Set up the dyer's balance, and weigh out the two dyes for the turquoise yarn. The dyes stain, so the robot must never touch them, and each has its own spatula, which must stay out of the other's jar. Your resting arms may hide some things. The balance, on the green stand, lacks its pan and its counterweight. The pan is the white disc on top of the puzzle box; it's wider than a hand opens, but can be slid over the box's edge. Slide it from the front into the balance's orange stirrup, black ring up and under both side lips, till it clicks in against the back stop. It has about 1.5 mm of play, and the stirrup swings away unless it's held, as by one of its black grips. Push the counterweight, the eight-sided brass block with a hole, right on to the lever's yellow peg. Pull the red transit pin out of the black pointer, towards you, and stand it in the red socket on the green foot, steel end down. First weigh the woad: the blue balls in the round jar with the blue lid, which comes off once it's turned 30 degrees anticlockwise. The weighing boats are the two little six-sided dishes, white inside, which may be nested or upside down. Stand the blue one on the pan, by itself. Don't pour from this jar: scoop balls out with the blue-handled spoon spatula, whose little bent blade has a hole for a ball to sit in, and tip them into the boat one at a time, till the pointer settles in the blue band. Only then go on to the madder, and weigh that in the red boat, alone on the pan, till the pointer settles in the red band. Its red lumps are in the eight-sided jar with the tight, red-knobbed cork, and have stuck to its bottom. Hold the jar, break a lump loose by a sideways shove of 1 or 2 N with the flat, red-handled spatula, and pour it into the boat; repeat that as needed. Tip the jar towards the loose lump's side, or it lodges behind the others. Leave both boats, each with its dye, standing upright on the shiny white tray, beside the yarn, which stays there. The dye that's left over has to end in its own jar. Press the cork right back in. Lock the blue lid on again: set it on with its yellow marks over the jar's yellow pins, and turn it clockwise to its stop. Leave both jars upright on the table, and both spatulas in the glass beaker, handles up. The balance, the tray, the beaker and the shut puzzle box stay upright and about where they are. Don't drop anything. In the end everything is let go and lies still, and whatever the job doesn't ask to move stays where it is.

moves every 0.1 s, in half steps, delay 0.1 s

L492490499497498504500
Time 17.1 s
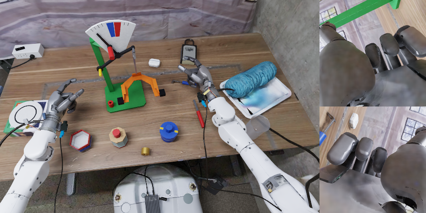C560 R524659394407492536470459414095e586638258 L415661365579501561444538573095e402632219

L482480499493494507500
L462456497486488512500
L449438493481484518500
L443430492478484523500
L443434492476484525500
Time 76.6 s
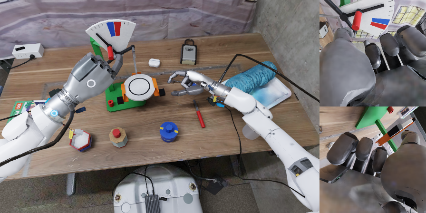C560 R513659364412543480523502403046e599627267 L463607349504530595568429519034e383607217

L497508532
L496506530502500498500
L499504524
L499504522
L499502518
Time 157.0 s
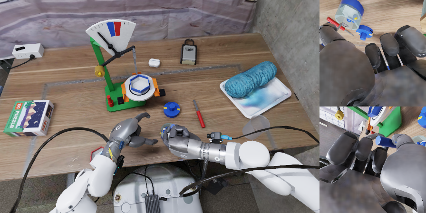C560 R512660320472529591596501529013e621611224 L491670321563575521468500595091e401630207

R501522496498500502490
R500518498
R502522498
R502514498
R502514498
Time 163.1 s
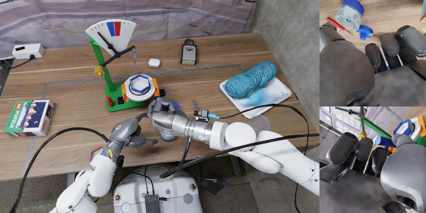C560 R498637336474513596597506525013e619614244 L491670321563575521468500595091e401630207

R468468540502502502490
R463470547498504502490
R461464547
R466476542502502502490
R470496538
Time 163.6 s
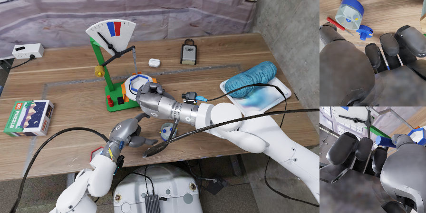C560 R490629346476513596597507524013e609621257 L491670321563575521468500595091e401630207

R463510547498504502490
R456512556
R456508550498504502490e454512550
R476504529
R489500508
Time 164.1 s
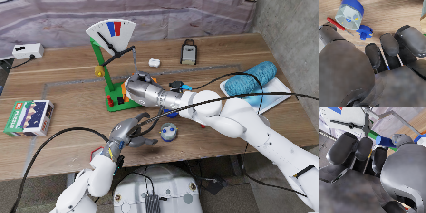C560 R481631357479513597598509520013e600626267 L491670321563575521468500595091e401630207

R498502502
hold
R499512504
R499522506496500499490
R503530505493500503490
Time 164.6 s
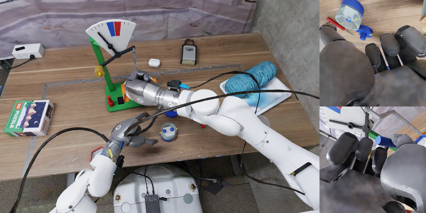C560 R480632358479514597598509520013e599626268 L491670321563575521468500595091e401630207

R507528505493500509490
R520524505493500521490
R529518508491502531490
R537522509491502535490
R537522509491502537490
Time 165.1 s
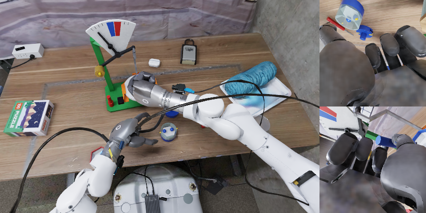C560 R483635358475515596594527521013e600628261 L491670321563575521468500595091e401630207

R537524509491502537490
R535524507491502537490
R535526507490502539490
R533528509492502539490
R531530509492502539490
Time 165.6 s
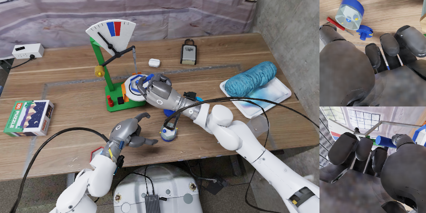C560 R490638359470511595580558519013e598634250 L491670321563575521468500595091e401630207

R529532508491502537490
R525530508491502533490
R521526507492502529490
R512516504496502516490
R504508503
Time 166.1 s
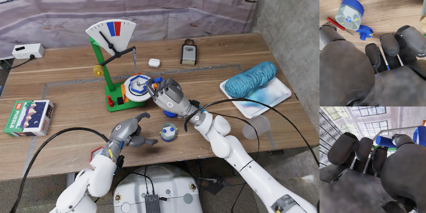C560 R496644361468507594560578515013e591640246 L491670321563575521468500595091e401630207

R490480499502500486490
R482458497504500470490
R479440495507500465490e565456527
R479438495509498465490e557454537
R479454493508496473490
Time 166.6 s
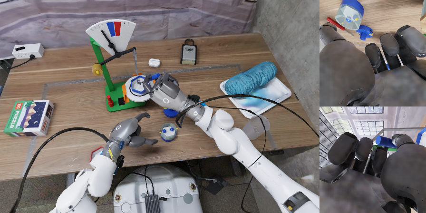C560 R494637361471512595574566514013e597635248 L491670321563575521468500595091e401630207

R484468496507498481490
R496486501503500490490
R498492500
hold
hold
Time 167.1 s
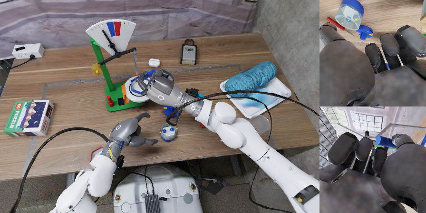C560 R491632360471512595580557518013e602631252 L491670321563575521468500595091e401630207

hold
hold
hold
hold
hold
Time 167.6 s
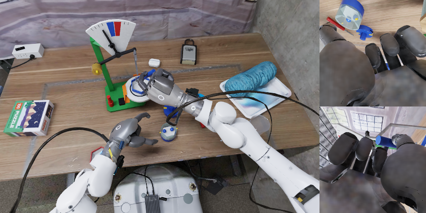C560 R491632360471512595580557518013e602631252 L491670321563575521468500595091e401630207

hold
hold
hold
hold
hold
hold
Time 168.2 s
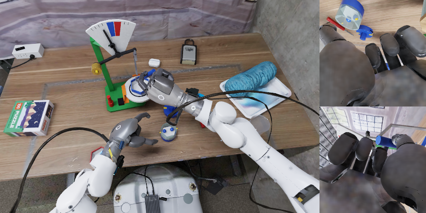C560 R491632360471512595580557518013e602631252 L491670321563575521468500595091e401630207

hold
hold
hold
hold
hold
hold
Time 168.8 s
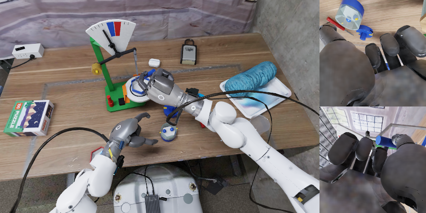C560 R491632360471512595580557518013e602631252 L491670321563575521468500595091e401630207

hold
hold
hold
hold
hold
hold
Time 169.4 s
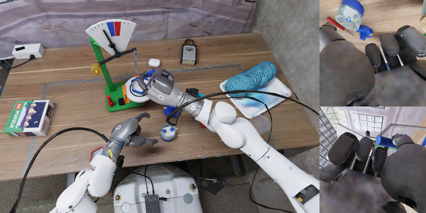C560 R491632360471512595580557518013e602631252 L491670321563575521468500595091e401630207

hold
hold
hold
hold
hold
hold
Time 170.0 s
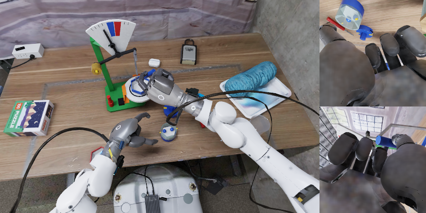C560 R491632360471512595580557518013e602631252 L491670321563575521468500595091e402630206

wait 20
L507484495500492500500
L513466492500482498500
L529490482501472496500
L534530477501466496500
L537570469497472495500
L532586472494480497500
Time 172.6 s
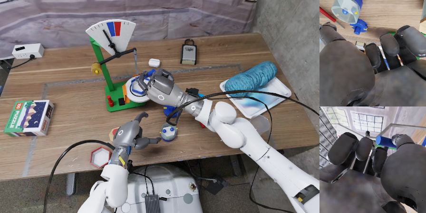C560 R491632360471512595580557518013e602631252 L493669320557574537448497585091e412637203

L519570480494486499500
L520564489496488499500
L521568497500488500500
L517556494498492500500
L524540503
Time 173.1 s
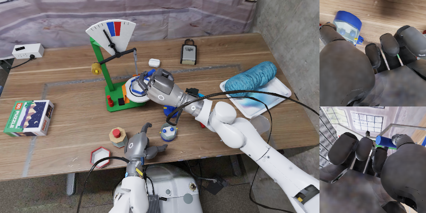C560 R491632360471512595580557518012e602631252 L497685318552574543438499578091e426642199

L532526519
L526516518
L522510517
L524510518
L526510518
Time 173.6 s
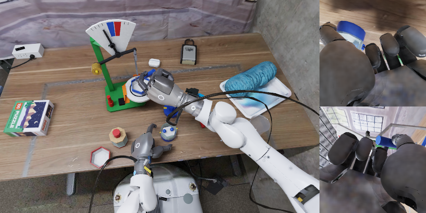C560 R491632360471512595580557518012e602631252 L502690321552574543437499578091e432645202

L520508515
L516506512
L517504510
L515504508
L511504508
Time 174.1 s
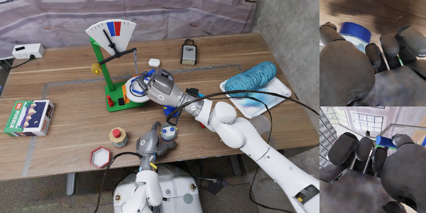C560 R491632360471512595580557518012e602631252 L507692324552574543437499578092e436646205

L511504508
L513504508
L510502503500500500460
L506502501500500500460
L502500500500500500460
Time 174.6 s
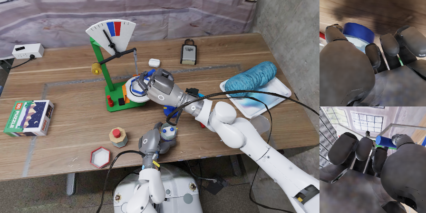C560 R491632360471512595580557518012e602631252 L508693326552574543437499578067e438647207

L502500500500500500460
L502500500500500500460
L502500500500500500460
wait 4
L500500500500506500490
L500500500500512500490
